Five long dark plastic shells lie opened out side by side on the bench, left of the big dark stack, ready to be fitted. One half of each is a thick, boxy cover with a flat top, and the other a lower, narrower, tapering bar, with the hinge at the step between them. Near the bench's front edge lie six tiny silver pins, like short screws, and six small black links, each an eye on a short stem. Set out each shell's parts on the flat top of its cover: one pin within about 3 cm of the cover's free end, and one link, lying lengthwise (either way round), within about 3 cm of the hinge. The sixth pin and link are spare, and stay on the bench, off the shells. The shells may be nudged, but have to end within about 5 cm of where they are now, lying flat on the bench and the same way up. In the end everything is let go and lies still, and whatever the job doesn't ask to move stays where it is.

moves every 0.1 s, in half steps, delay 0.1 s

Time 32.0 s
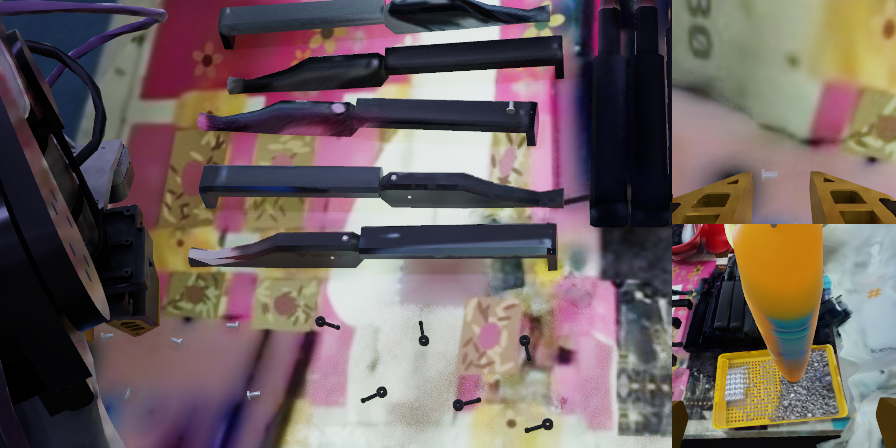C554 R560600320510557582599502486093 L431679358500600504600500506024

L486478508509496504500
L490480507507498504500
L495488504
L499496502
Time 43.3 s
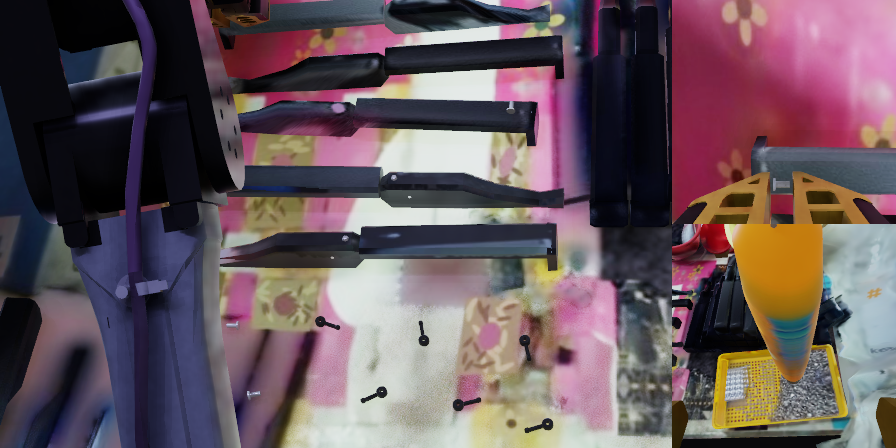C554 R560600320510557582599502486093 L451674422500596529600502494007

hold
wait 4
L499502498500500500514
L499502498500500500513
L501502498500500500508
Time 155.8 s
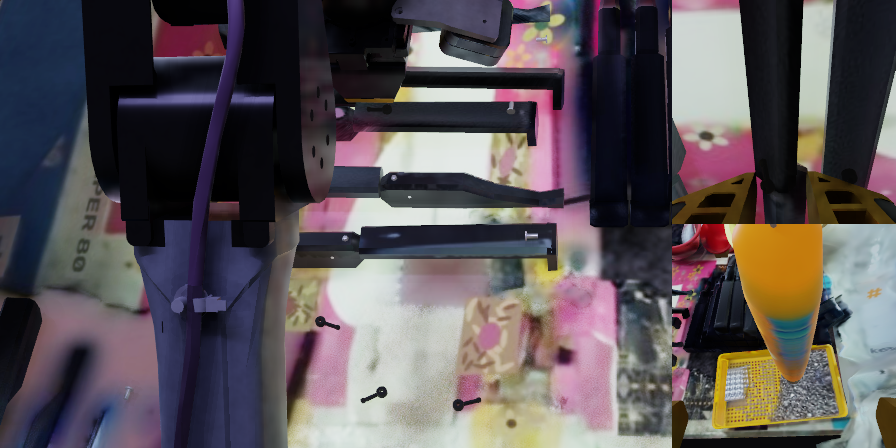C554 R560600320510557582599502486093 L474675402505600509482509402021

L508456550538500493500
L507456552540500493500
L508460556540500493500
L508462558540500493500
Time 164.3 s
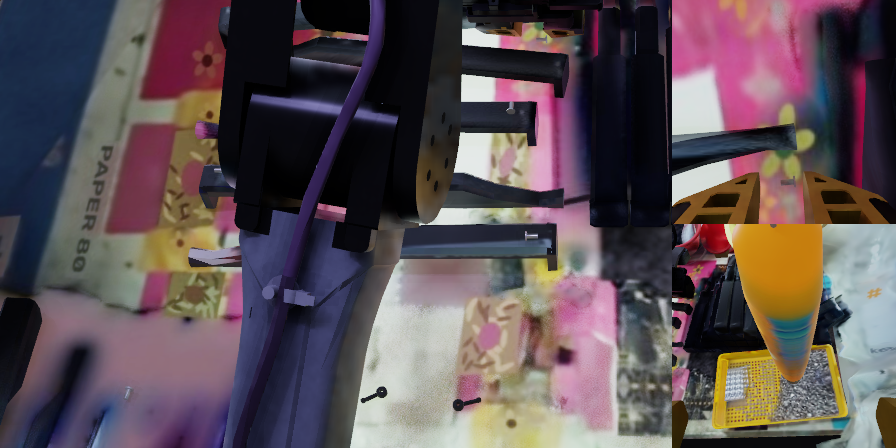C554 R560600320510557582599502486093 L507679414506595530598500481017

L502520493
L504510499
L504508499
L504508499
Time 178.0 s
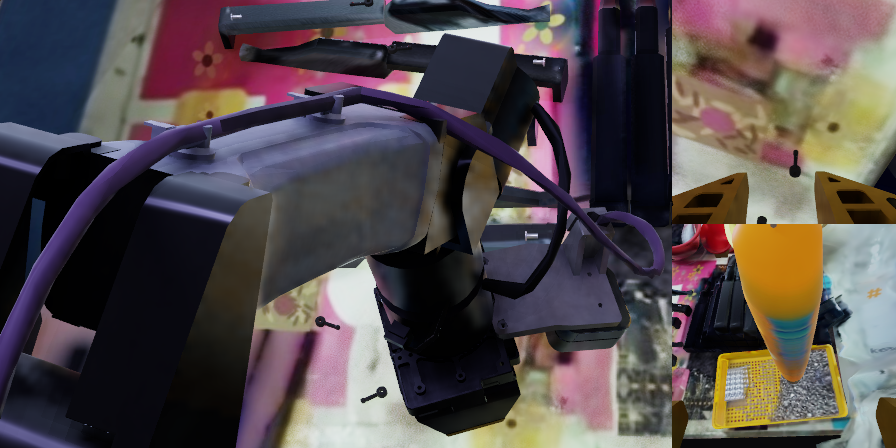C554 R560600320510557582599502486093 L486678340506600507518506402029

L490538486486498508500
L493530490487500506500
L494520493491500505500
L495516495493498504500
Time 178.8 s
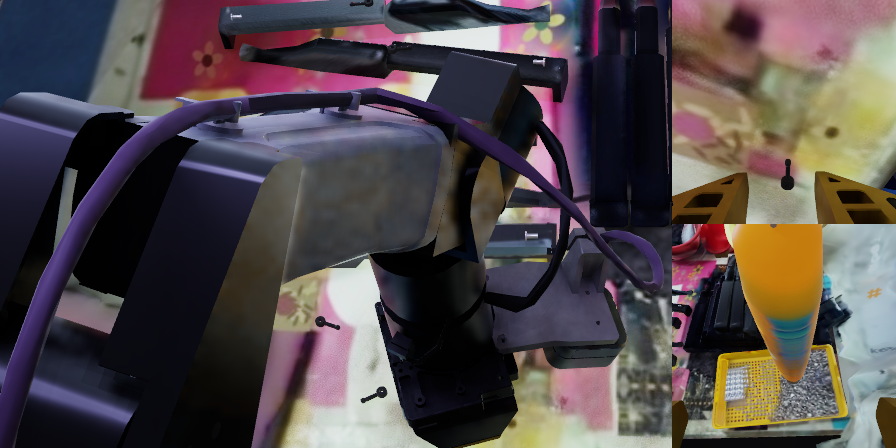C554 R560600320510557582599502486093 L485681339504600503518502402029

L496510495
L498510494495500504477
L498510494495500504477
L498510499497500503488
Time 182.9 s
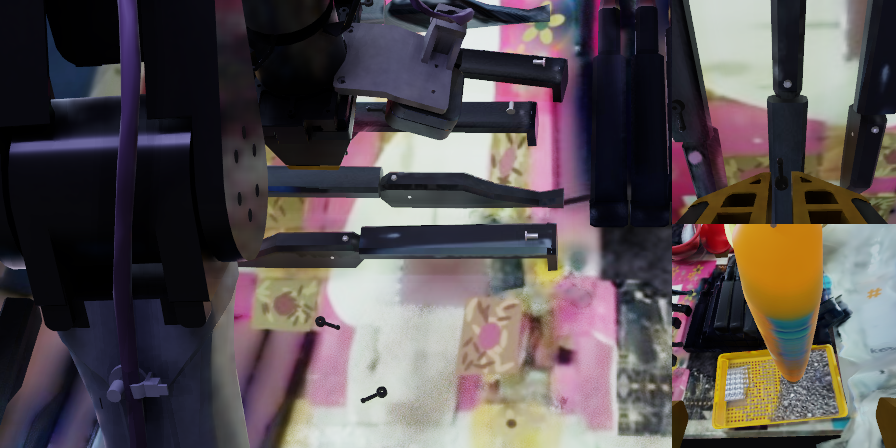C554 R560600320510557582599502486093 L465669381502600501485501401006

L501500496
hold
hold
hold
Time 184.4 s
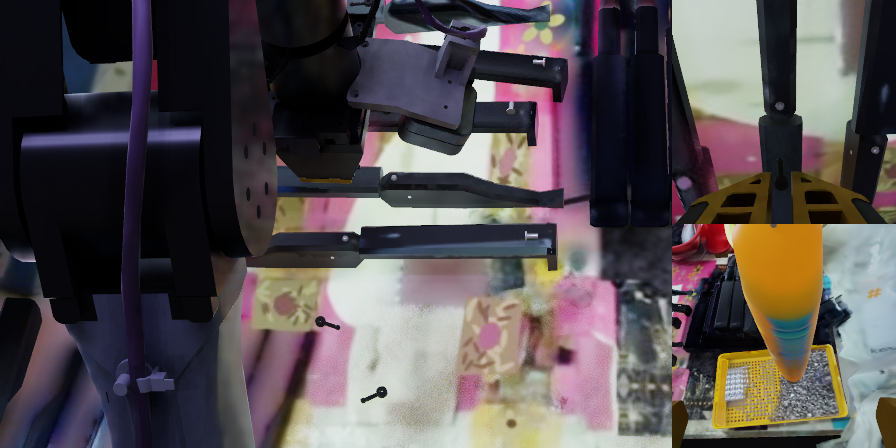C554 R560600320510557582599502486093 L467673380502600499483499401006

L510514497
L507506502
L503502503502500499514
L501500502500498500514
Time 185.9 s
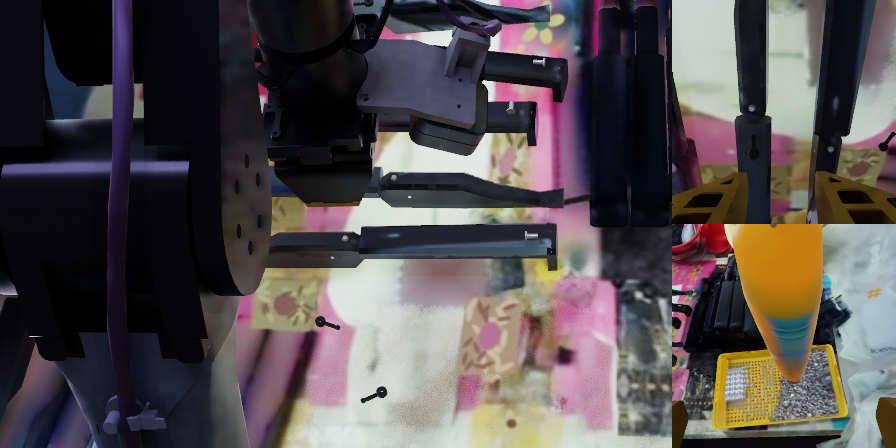C554 R560600320510557582599502486093 L469666370502600500493500400030

L507476438507474496500
L507488452511474495500
L510498454515472496500
L510504439515470496500
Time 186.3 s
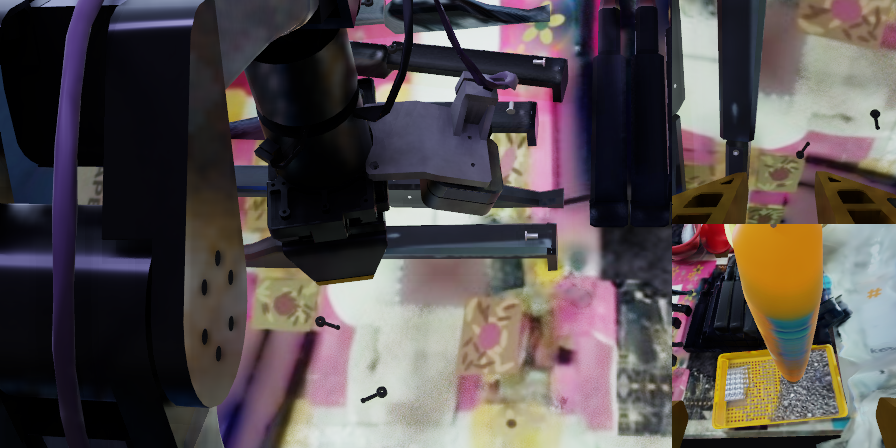C554 R560600320510557582599502486093 L470668356503600497506497400030

L510492462515476496500
L509496481519476495500
L507502490519476495500
L506508484517476495500
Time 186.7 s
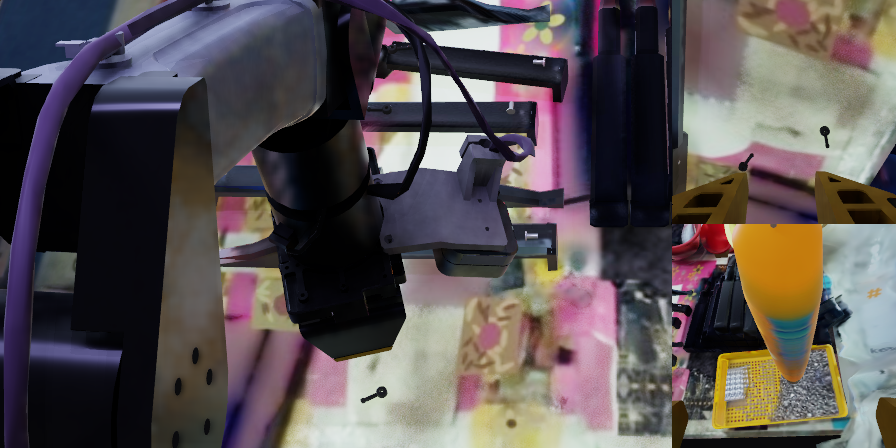C554 R560600320510557582599502486093 L471672347503600499516499401030

L507504490515478496500
L508496500517482495500
L506496507517482495500
L505494509517482495500
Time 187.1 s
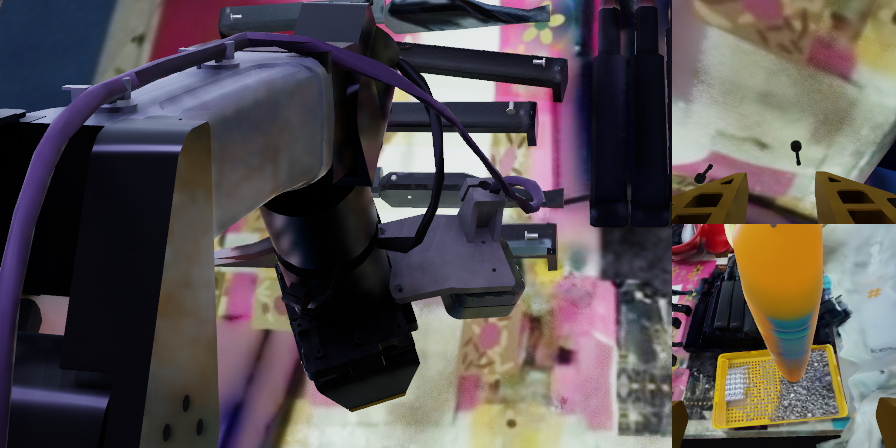C554 R560600320510557582599502486093 L472675343503600501525500403030

L505494511515480496500
L505494511515482496500
L505496511515482496500
L505494511515484496500
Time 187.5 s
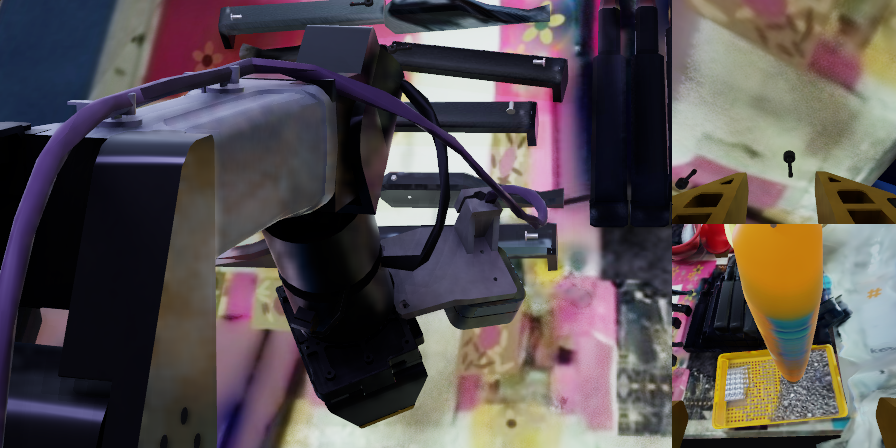C554 R560600320510557582599502486093 L472678342503600502533501405030

L506488513515488496500
L505482517515492496500
L505478519513494496500
L503478518512496497500
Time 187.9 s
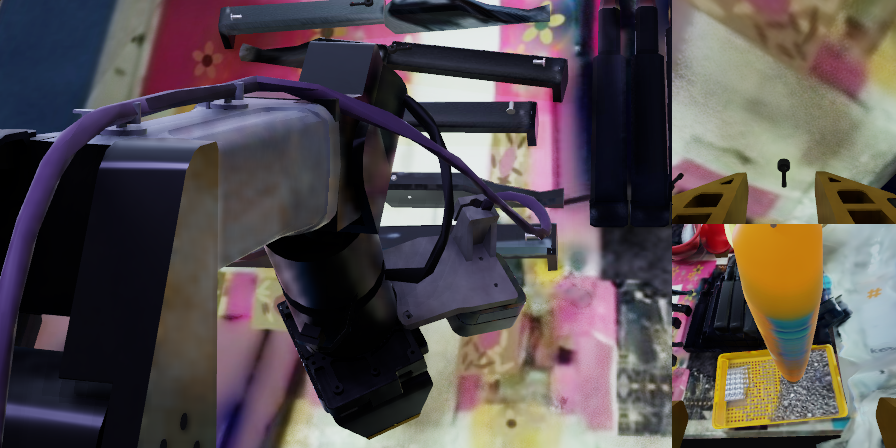C554 R560600320510557582599502486093 L473679341504600504537502407030

L502480516512498497500
L504480515512498497500
L504482513510498497500
L503488510508498498500
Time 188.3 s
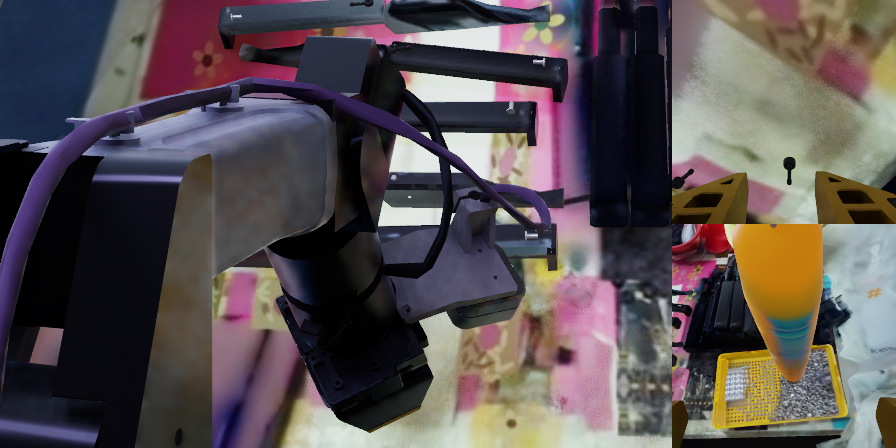C554 R560600320510557582599502486093 L473677343504600507537505407030

L502494506
L501498504
hold
hold
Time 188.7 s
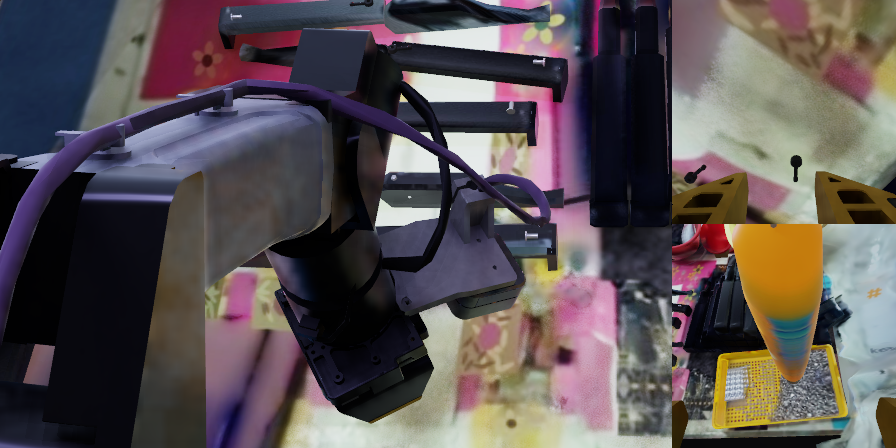C554 R560600320510557582599502486093 L473677343505599509538507408030

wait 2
L496516495492500502500
L495530489487500506500
L494536485485500506500
L493540483483500507500
L494528487487500506500
L495522489491500505500
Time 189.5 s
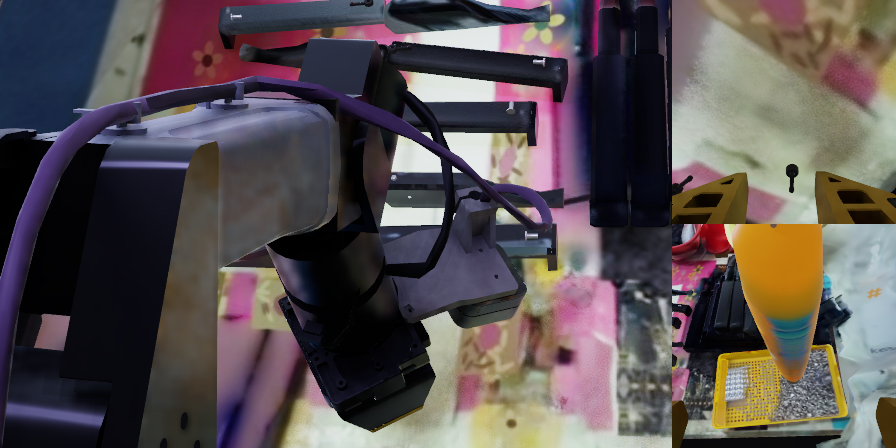C554 R560600320510557582599502486093 L473679342504600505538503408030

L495516491493500504500
L495516491493502504500
L495516489491502505500
L495516489491502505500
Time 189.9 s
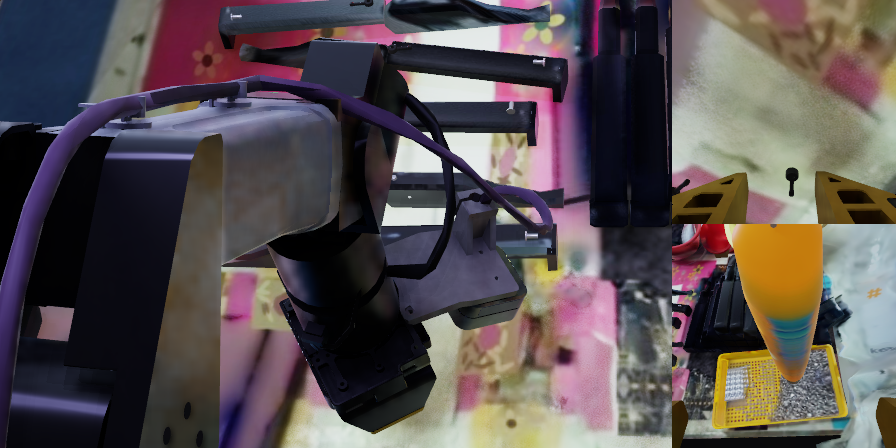C554 R560600320510557582599502486093 L473680342504600505538503408030

L495514491493502504500
L494508493
L495506495497502503476
L495506495497502503476
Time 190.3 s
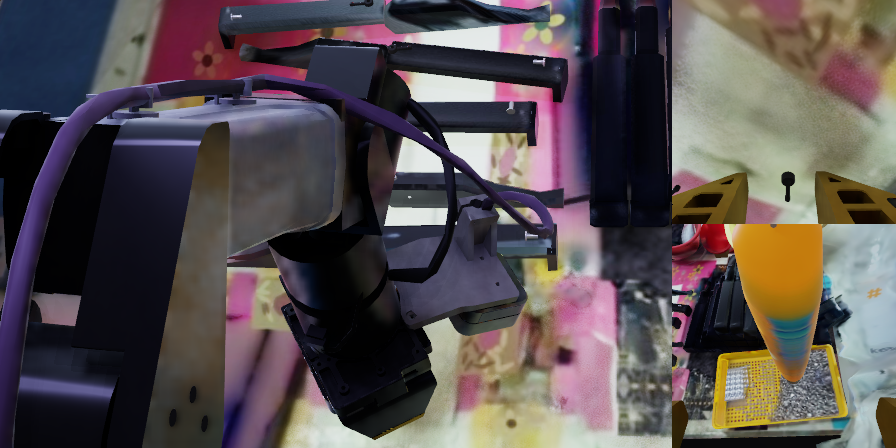C554 R560600320510557582599502486093 L473681342504600502538501408017

L495506497497500503489
L493506498
L493506498
L495506497
L495480497499500502507
L495454497
L496434524499514502500
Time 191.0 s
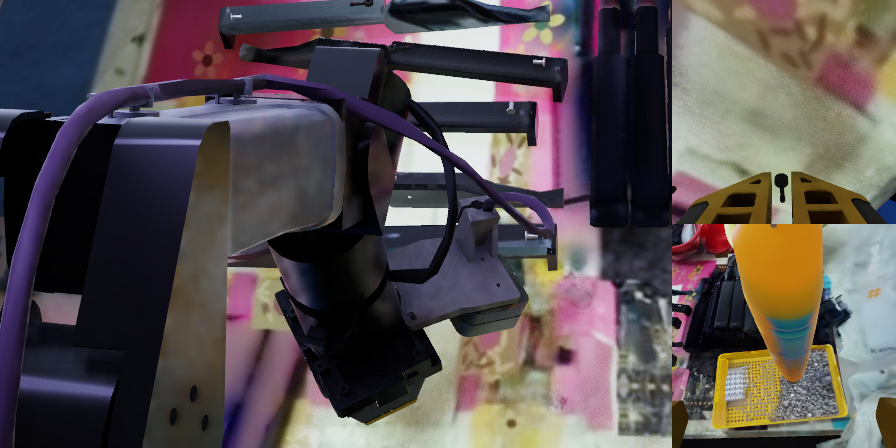C554 R560600320510557582599502486093 L473681341503600501538500408005

L497416555501530502500
L498422580502538501500
L496448572497540503500
L489470549489536505500
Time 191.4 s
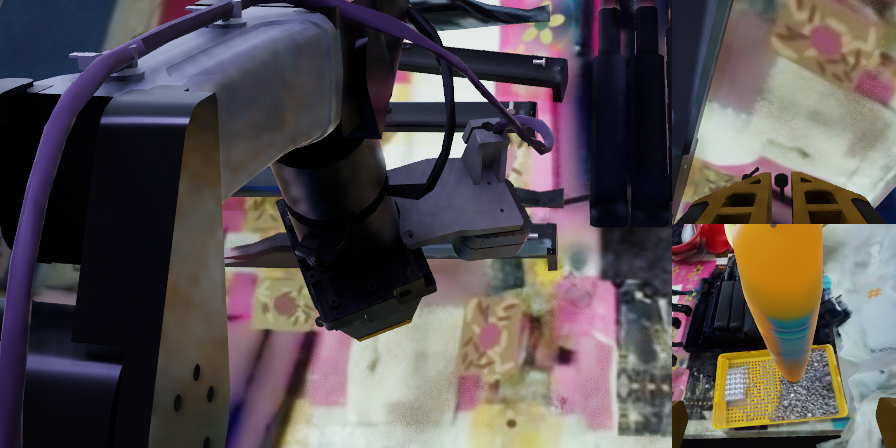C554 R560600320510557582599502486093 L474670355504600506524505403005

L488480524488526503500
L490480522492524502500
L490480522494524502500
L491482526496524501500
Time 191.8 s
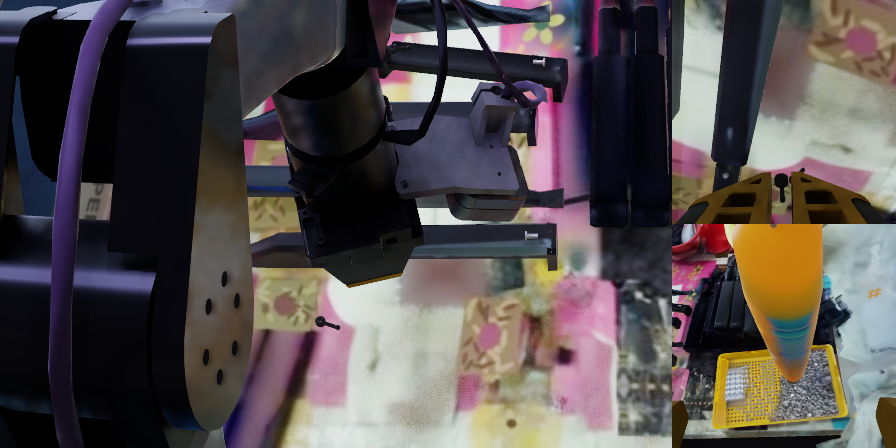C554 R560600320510557582599502486093 L473670360502600502511502401005

L491482526496522501500
L491484519496518501500
L490484509496512501500
L489488505496514501500
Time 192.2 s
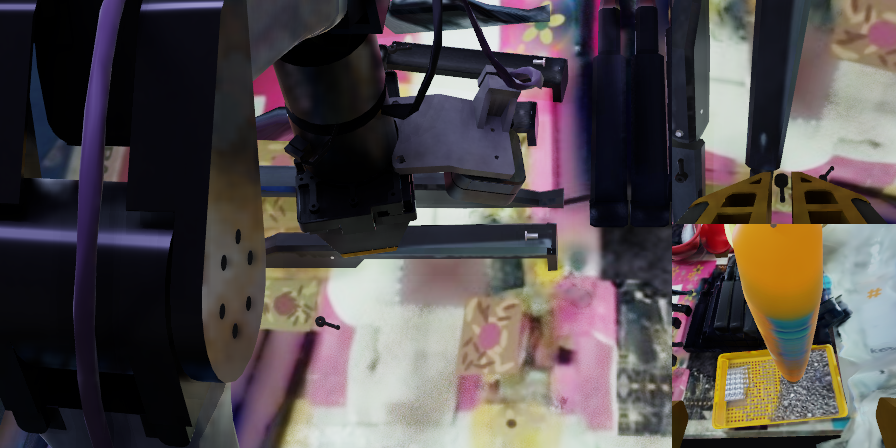C554 R560600320510557582599502486093 L473670364502600502503502400005

L490490507496518501500
L489492513496522501500
L490492515498522501500
L491490511498518501500
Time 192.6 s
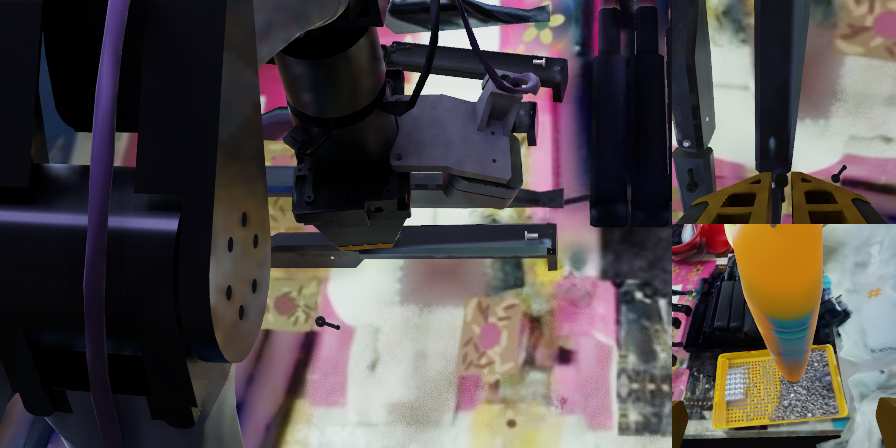C554 R560600320510557582599502486093 L473671366502600501493501400005

L491486505498512501500
L491484505498506501500
L490484503
L492484502
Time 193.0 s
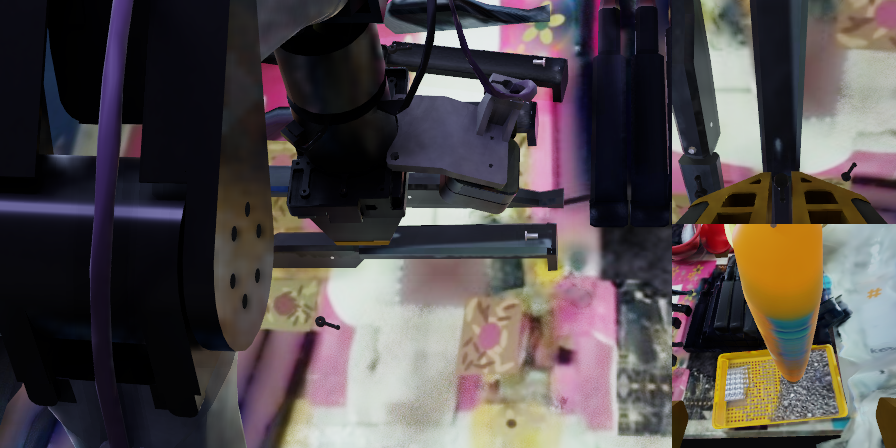C554 R560600320510557582599502486093 L473671367502600501488501401005

L492486500
L491488498
L495494495
L496498495
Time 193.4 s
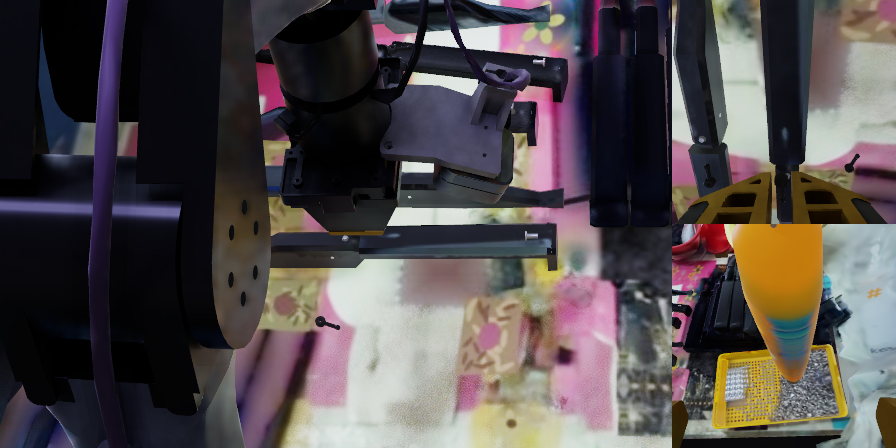C554 R560600320510557582599502486093 L472670367502600500488500401005

hold
hold
hold
hold
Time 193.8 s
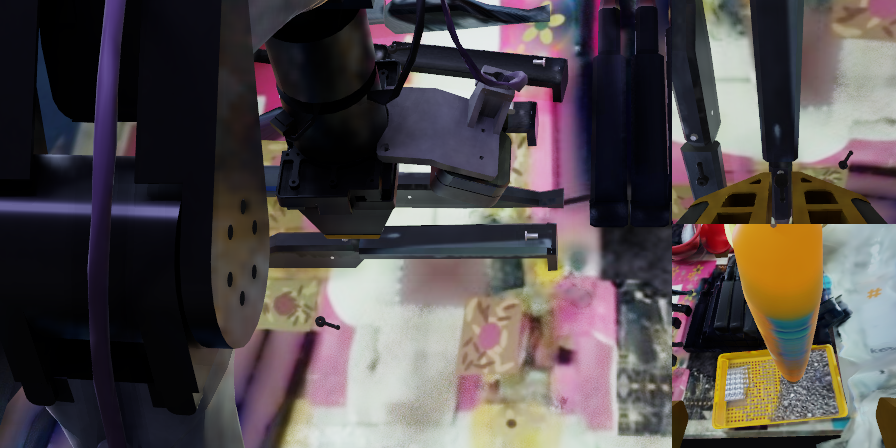C554 R560600320510557582599502486093 L471669367502600499488499401005

L509506502502502499500
L516512499
L525520499502506499500
L530526498502506499500
L527530499
L520534498
L512530497
L509526495
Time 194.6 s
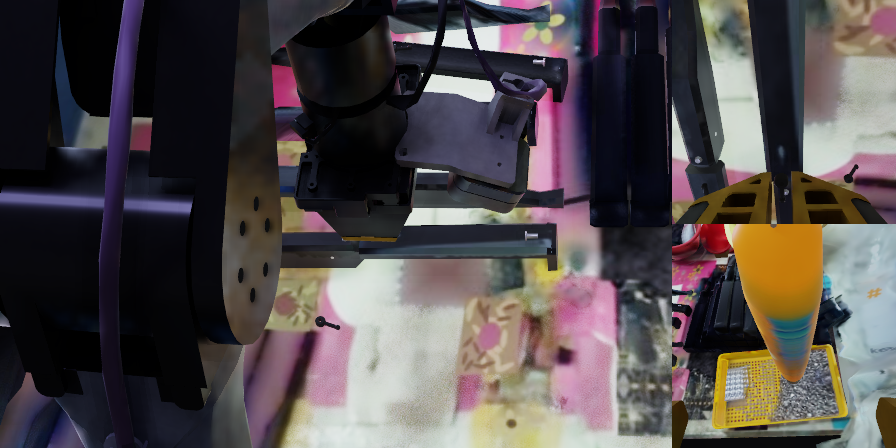C554 R560600320510557582599502486093 L474672367502600499485499401006

L508520498
L509518495
L509518495
L509518495
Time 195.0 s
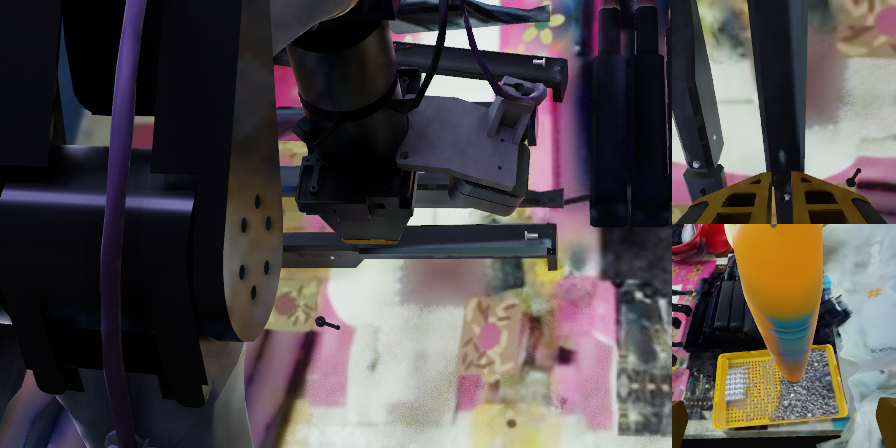C554 R560600320510557582599502486093 L474672367502600499485500401006

L507514496
L506508498
L502504501500498500514
L501502502500498500514
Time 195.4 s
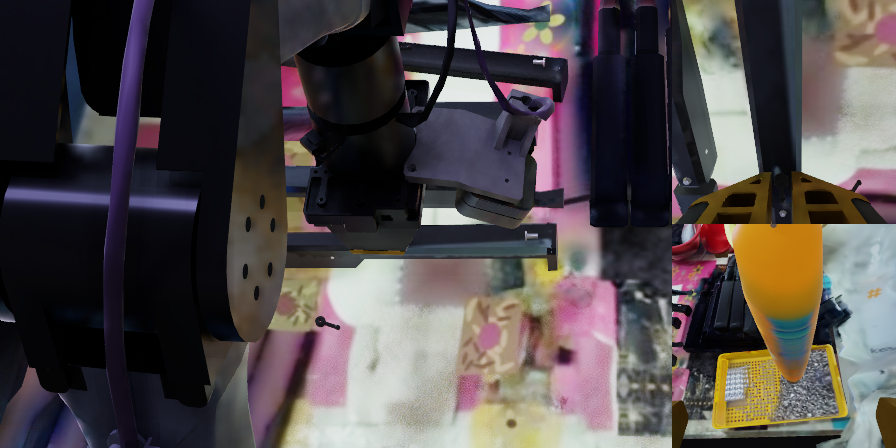C554 R560600320510557582599502486093 L475674367502600500485500401010

L500500500500500500509
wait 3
L499470498
L499442498
L499426502503486495540
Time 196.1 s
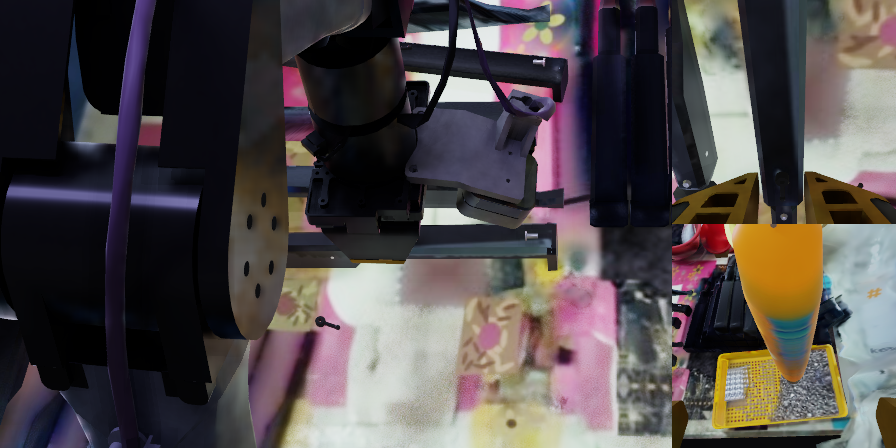C554 R560600320510557582599502486093 L475674366502600499485499401018

L499414511506470492540
L496408516509458489540
L497402518511450487536
L493402521512446482526
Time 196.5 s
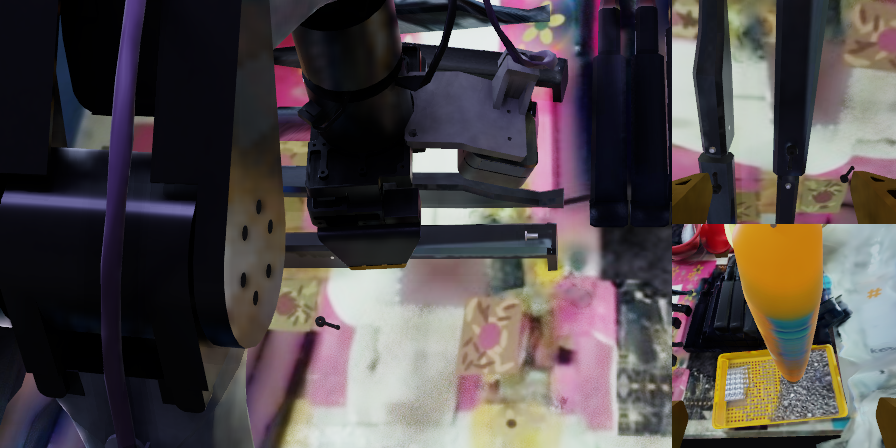C554 R560600320510557582599502486093 L476666369503600502499502400084

L491404521513444482509
L491408521513444480500
L493410521513444480500
L495412520513444480500
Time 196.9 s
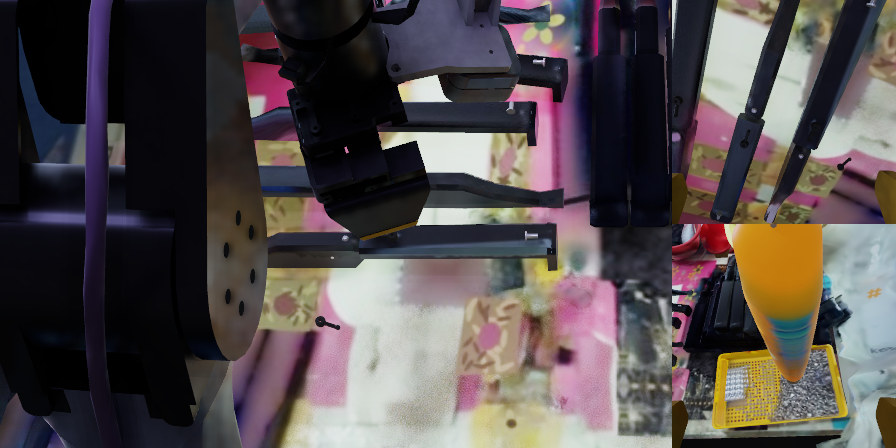C554 R560600320510557582599502486093 L475658373507599508525506403092

L495414520513444480500
L495416520515444481500
L495416520515444481500
L493418521517444481500
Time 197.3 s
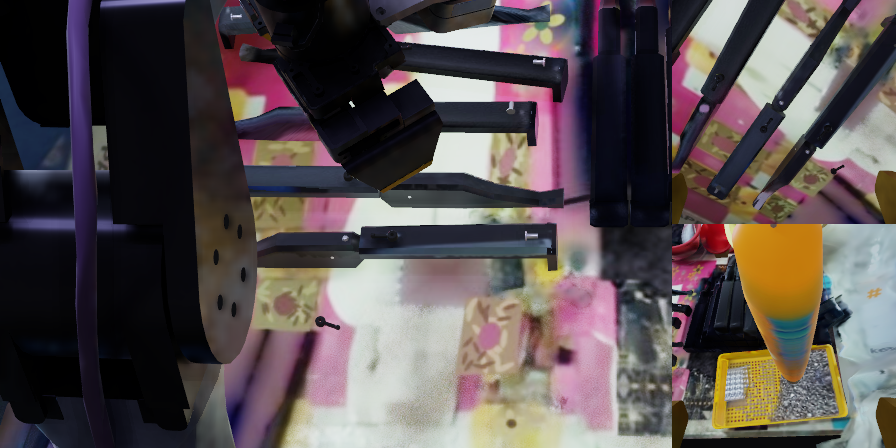C554 R560600320510557582599502486093 L475653376509599513547508412092

L493420521519444480500
L493424521519444480500
L494424524521444479500
L496426528523442479500
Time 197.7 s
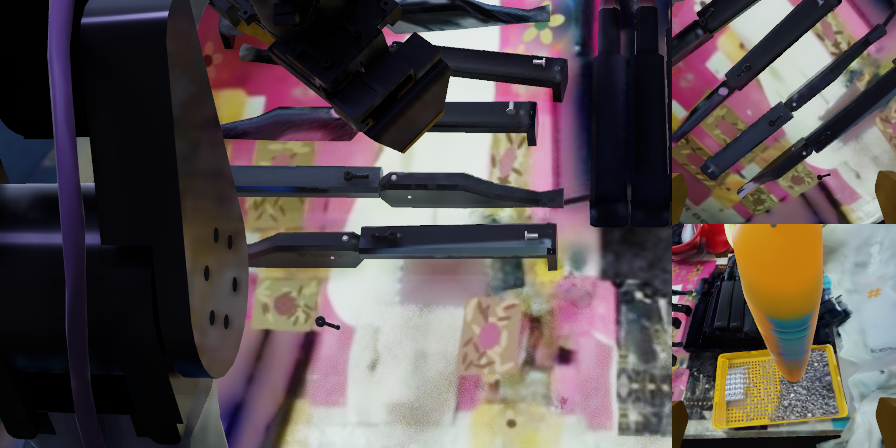C554 R560600320510557582599502486093 L475648378510598519570507429092

L494426531524442481500
L494428531526442480500
L493428535528442482500
L492432538531442483500
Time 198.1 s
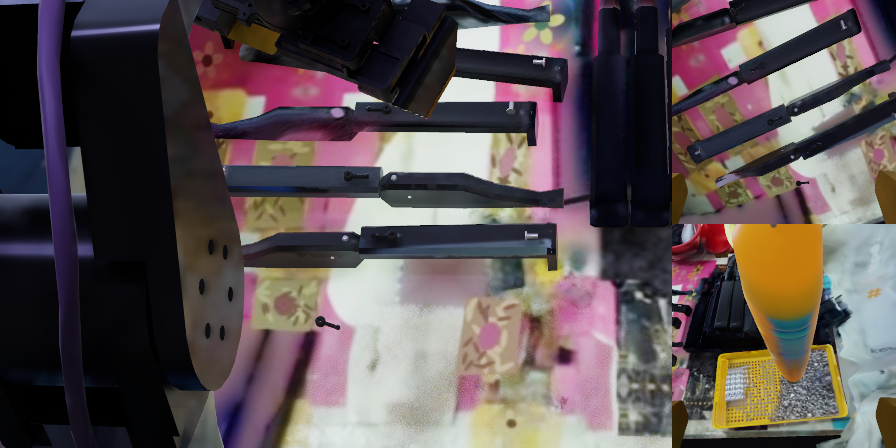C554 R560600320510557582599502486093 L476646379509597523585504447092

L490438536531442485500
L490448532531442485500
L490458524529442485500
L491462519524458491500
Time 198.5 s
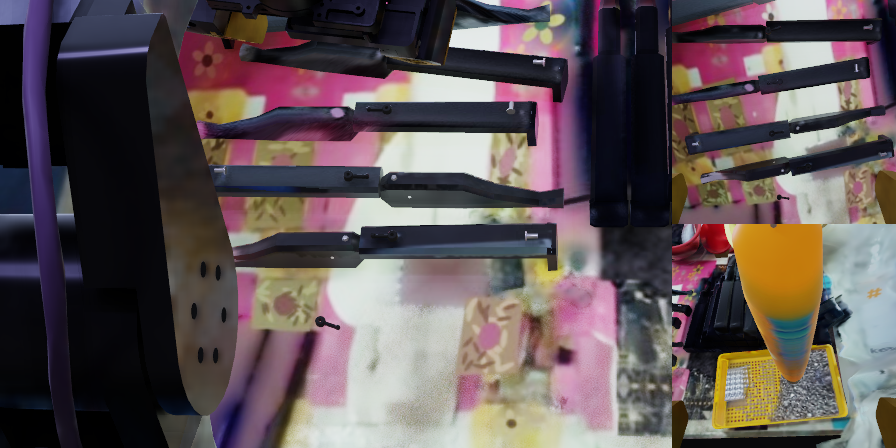C554 R560600320510557582599502486093 L476643383507594532597501476092

L491460521521472494500
L496458522522486496500
L497458518520492498500
L496458516518496499500
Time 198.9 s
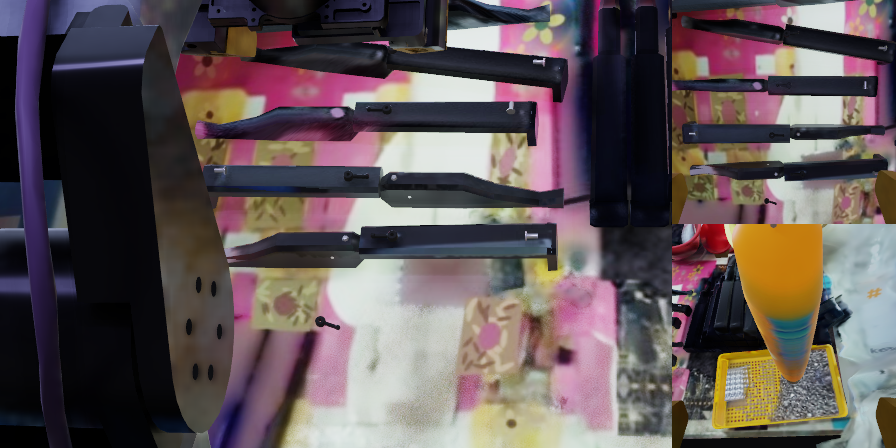C554 R560600320510557582599502486093 L475643383506594534599499486092

L498460513518496499500
L497464511516498499500
L498476509510498499500
L500492506
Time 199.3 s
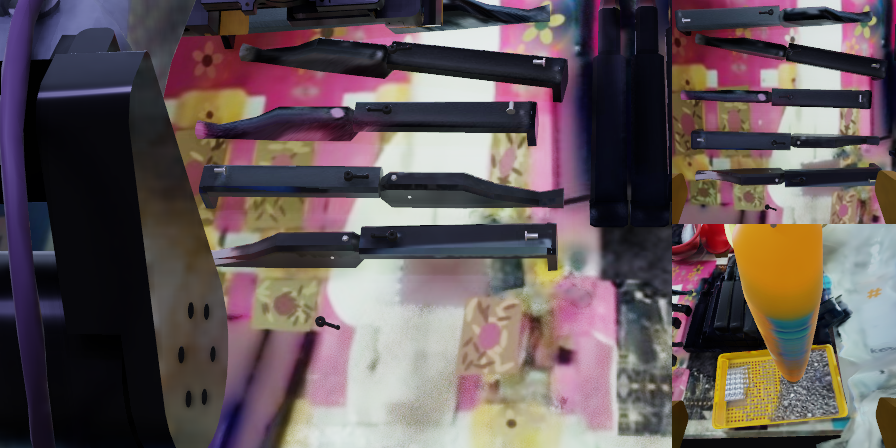C554 R560600320510557582599502486093 L475638385505591542599500488092

L499504504
L499504502
L499504502
L499504502
L501504502
L501504502
L499504502
L499504502
L501504502
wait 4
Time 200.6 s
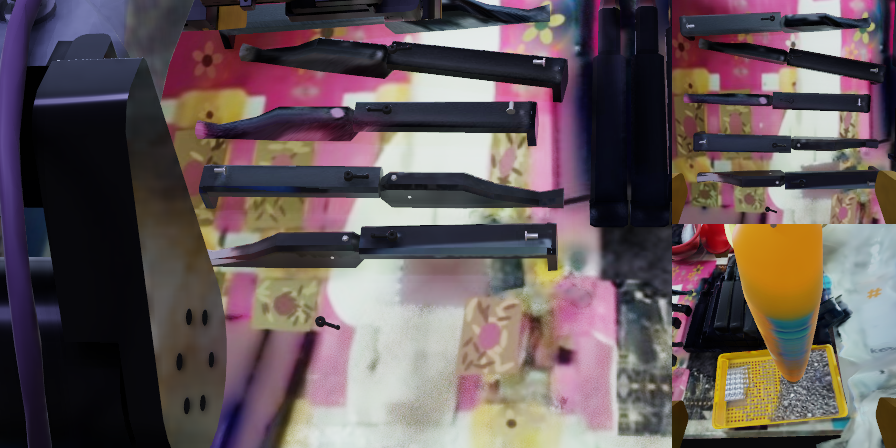C554 R560600320510557582599502486093 L475638385505591542599500488092

hold
L501496502
L501496502
hold
hold
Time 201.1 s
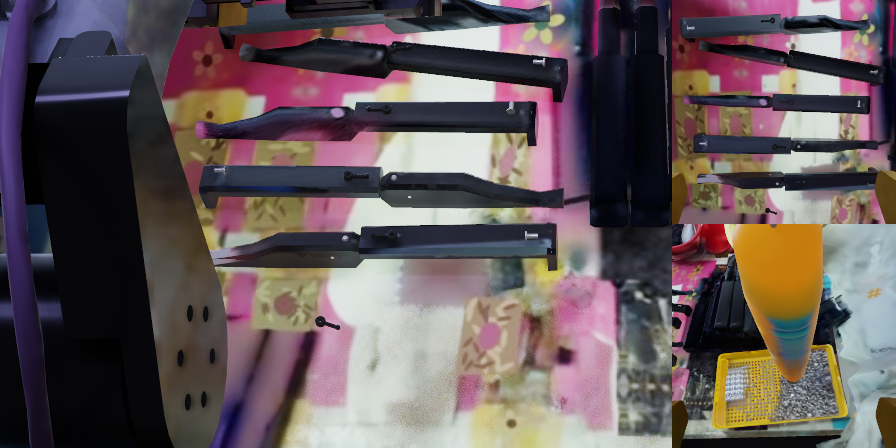C554 R560600320510557582599502486093 L475638386505591542599500488092

hold
hold
hold
hold
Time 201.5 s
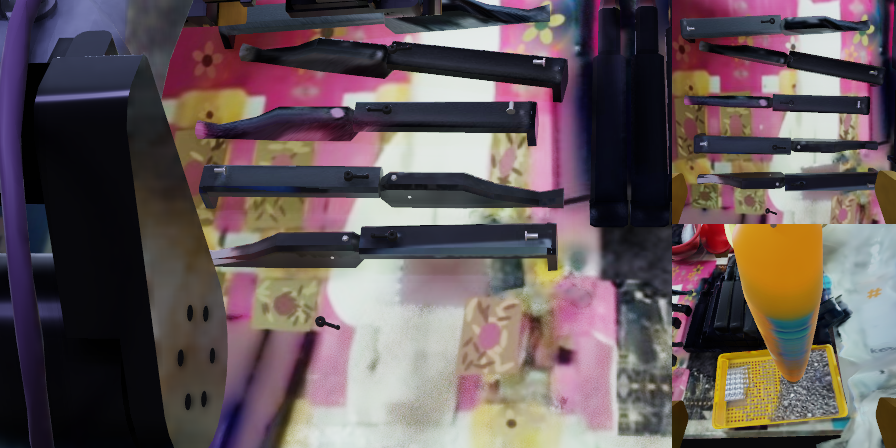C554 R560600320510557582599502486093 L475638386505591542599500488092

done
